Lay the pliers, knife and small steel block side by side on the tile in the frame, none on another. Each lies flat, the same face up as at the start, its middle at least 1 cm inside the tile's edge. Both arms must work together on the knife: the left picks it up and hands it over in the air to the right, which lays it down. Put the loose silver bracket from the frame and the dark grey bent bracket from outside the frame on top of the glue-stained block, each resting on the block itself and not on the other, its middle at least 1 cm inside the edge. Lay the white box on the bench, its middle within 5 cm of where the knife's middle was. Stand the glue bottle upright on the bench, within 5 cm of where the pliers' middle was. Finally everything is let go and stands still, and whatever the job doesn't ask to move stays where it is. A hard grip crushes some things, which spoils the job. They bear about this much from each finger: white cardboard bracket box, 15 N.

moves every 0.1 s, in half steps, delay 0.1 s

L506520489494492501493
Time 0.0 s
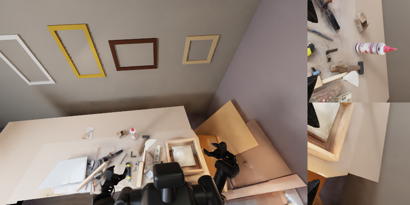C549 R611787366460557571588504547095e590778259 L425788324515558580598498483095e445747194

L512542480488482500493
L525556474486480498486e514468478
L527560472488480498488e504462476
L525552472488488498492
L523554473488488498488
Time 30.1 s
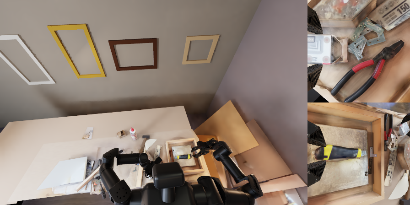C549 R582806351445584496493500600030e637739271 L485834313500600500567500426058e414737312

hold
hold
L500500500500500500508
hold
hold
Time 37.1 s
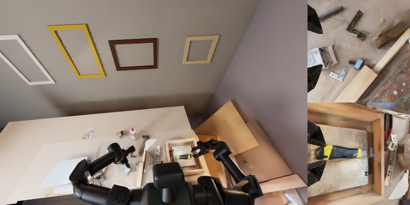C549 R582806351445584496493500600029e637739271 L431821337511599503554497416061e386716282

L515498543506536491495
L511500546506534491495
L506502527503520494495
L502502525503516496495
L507502530503522494495
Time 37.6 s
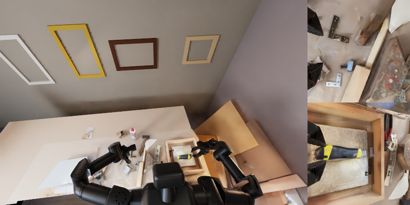C549 R582806351445584496493500600029e637739271 L435821346520598503527497404054e386716283

L505502531503520496495
L501502518502512498495e503512505
L503502517502510498495e502512502
L506504515501510496495
L504504515501508496495
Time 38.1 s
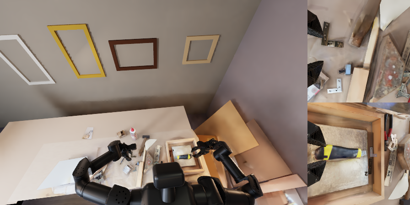C549 R582806351445584496493500600029e637739271 L437821352523597501512498401047e387717285

L502502514502508498495
L500502512502508498495
L502502512500508498495
L500504512500508498495
L502502511502506498495
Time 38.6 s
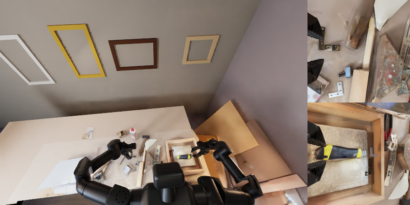C549 R582806351445584496493500600029e637739271 L438821355526597500504499400039e388718286

L499502504500500500495
L500502502500500500495
L500502502500500500495
L500500502500500500495
L500500502500500500495
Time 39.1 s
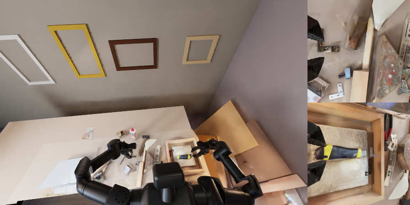C549 R582806351445584496493500600029e637739271 L438822355526596500502500400032e388718287

hold
hold
hold
hold
R496502501e500502502
R485502506499500504500e497506506
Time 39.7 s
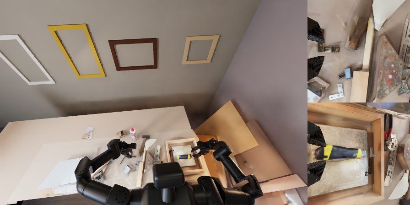C549 R582806351445584496493500600029e636739271 L438822355526596500502500400028e388718287

R468500511499502508500e494512511
R450500518500506512500e489518516
R433500523500506514500e484522522
R417498525497506516500e480526533
R402492528497504518500e475528540
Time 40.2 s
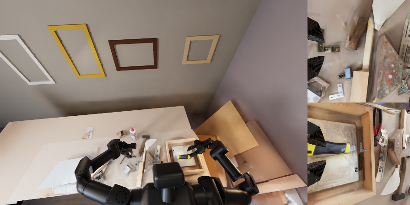C549 R573807354439580497497501600029e635742274 L438822355526596500502500400028e388718287

R388488528495502519500e471530550
R378484528495502519500e468526558
R372482525493500515500e465522565
R367480518494496511500e459516574
R364478512494492509500e456508580
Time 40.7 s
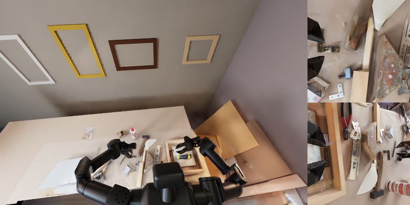C549 R542806360427569494500509600029e626748288 L438822355526596500502500400028e388718287

R368478502493490503500e453500585
R377482496494488497500e451488589
R387484487497486491500e448476591
R406494482499486484500e449466589
R426502480502484478500e447456586
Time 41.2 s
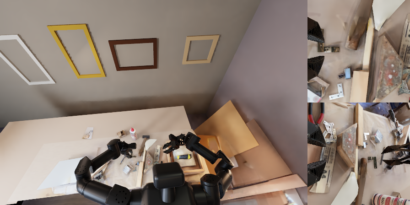C549 R512804358430570483493516598029e615746309 L438822355526596500502500400028e388718287

R450508482505484472500e448444583
R478516488508486467500e449436577
R503520496510486463500e452428569
R527522507513488460500e454424559
R549518520517492458500e457422552
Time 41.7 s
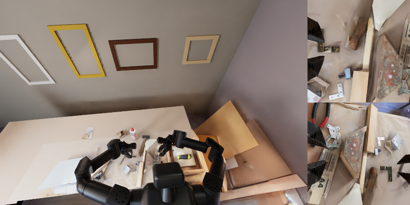C549 R506810353455587479486517598029e603732327 L438822355526596500502500400028e388718287

R564512531519494459500e461422542
R575506539519496459500e464424535
R578498543519498461500e465430527
R579492548518498464500e470436519
R572486544517500470500e477444514
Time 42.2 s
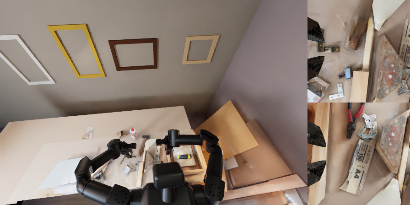C549 R524813360490599492488507599029e594715336 L438822355526596500502500400028e388718287

R562484539514502476500e482454509
R546484530511500482500e487466506
R527490519506500489500e489480504
R509496508e496490501
hold
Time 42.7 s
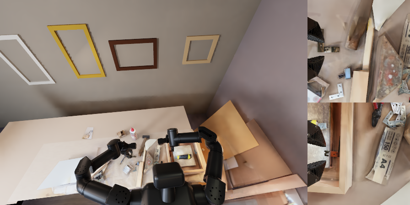C549 R536810367507600500489500599029e591706338 L438822355526596500502500400028e388718287

hold
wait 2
R500512500
R500524500
R502532498
R502532498
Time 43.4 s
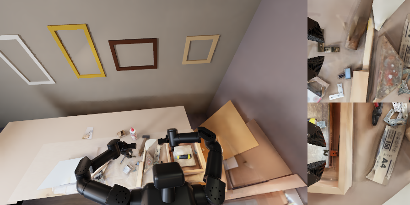C549 R536813367507600501489500599029e590707338 L438822355526596500502500400028e388718287

R502522498
R502520498
R502522502
R502524500
R502522500
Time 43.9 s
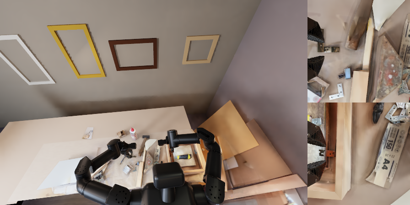C549 R537819367507600500490500599029e590711338 L438822355526596500502500400028e388718287

R500520500
R500518498e494500501
R500516498e494500501
R504508503
R501508504
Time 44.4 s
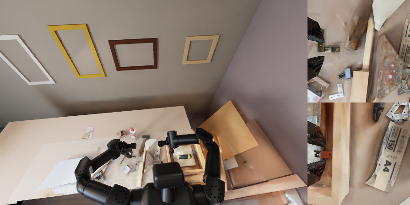C549 R537823367507600500490501599029e589712338 L438822355526596500502500400028e388718287

R502510502
R500512500
R500512500
R500512500
R502510500
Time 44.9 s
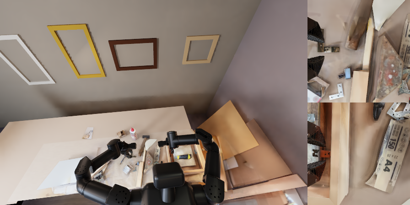C549 R537825367507600500490500599029e588713338 L438822355526596500502500400028e388718287

R502510500
R500510500
R500512500
R500512502
R502510500
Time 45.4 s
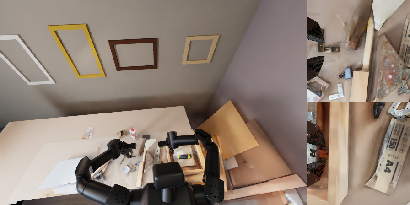C549 R537827367507600500490500599029e588715338 L438822355526596500502500400028e388718287

R502510500
R500508500
R500506500
hold
hold
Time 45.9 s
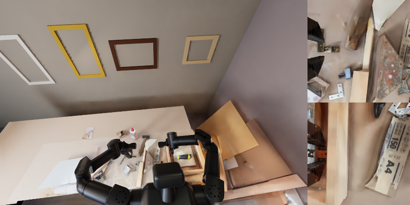C549 R537829367507600500490501599029e588716338 L438822355526596500502500400028e388718287

hold
R500502502502500500492
R500500502500500500492
R500500498500500500484
R500498502502500500485
R500500500500500500487
R500500500500500500490
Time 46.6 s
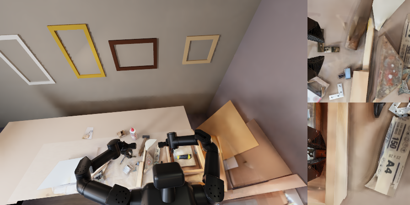C549 R537829367507600501489500599016e588716338 L438822355526596500502500400028e388718287

R500500500500500500494
R500500500500500500494
R500488500500500500494
R500476500
R500468502
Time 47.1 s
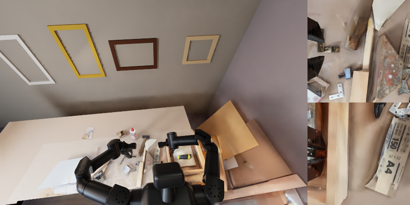C549 R538828367507600501489500599015e588715338 L438822355526596500502500400028e388718287

R499466504
R500468502
R500478502
R500478502
R500472500
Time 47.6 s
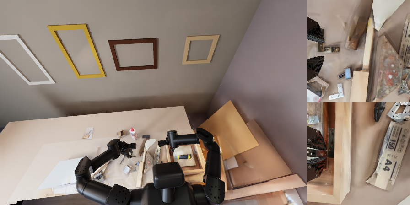C549 R538821367507600501489500599015e589711338 L438822355526596500502500400028e388718287

R498468502
R498468502
R500468502
R500468502
R500468502
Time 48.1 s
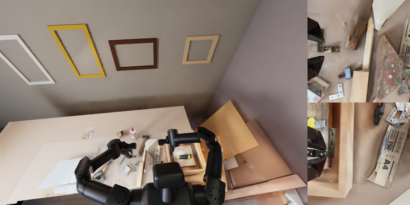C549 R538814367507600501489500599015e590707338 L438822355526596500502500400028e388718287

R500470502
R500470502
R500468502
R498468502e498466500
R498468502e496466499
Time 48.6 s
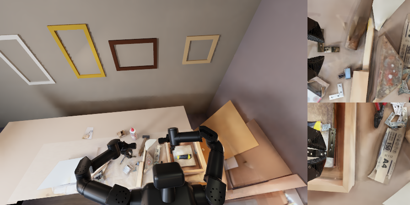C549 R538807367507600500489500599015e591702338 L438822355526596500502500400028e388718287

R501474506
R500486502
R502496498
hold
hold
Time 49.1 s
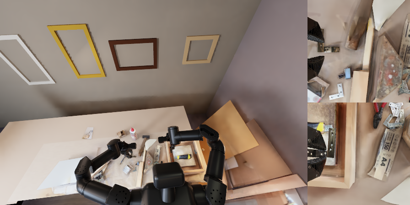C549 R537803367507600501489500599015e591698338 L438822355526596500502500400028e388718287

R494504497e498504502
R475514492501500504490e491514505
R444526483502498511490e485530506
R420536468501496516490e478546509
R400542455503496521490e472560508
R386544444502496523490e469572505
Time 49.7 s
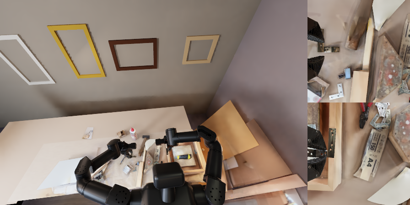C549 R525808364498600505489495599015e588705339 L438822355526596500502500400028e388718287

R377540433500498524490e463580502
R374534426498502526490e462582496
R379526425498504526490e463584490
R387516426496506526490e466582486
R398508428494508523490e469576481
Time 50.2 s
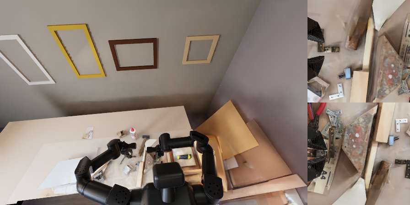C549 R495816350476597508492490599015e580723338 L438822355526596500502500400028e388718287

R415502439495510519490e473568479
R432498448495508517490e477556480
R450496461496506513490e485542483
R470496475497504508490e490526488
R486498486e495512495
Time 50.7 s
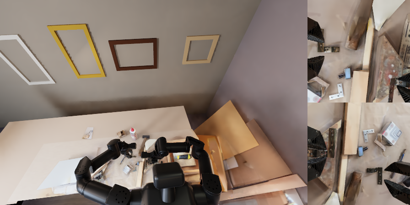C549 R478816338463593508501492600015e575737334 L438822355526596500502500400028e388718287

R495500495
hold
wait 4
R498508500
R498514500
R502518498
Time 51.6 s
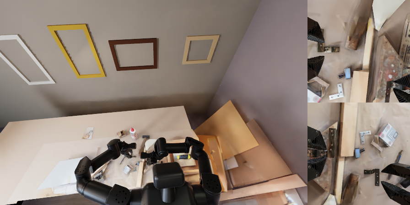C549 R477816338462592508501492600015e574738334 L438822355526596500502500400028e388718287

R502518498e501486506
R502516498e501484508
R507514507
R505512505
R504512503
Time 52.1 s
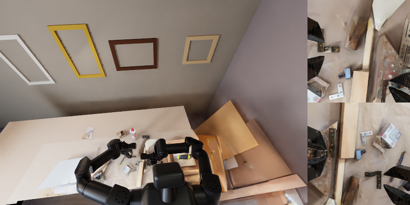C549 R476820337462592507501493600015e574737334 L438822355526596500502500400028e388718287

R504512501
R504512501
R504510501
R504510501
R504512501
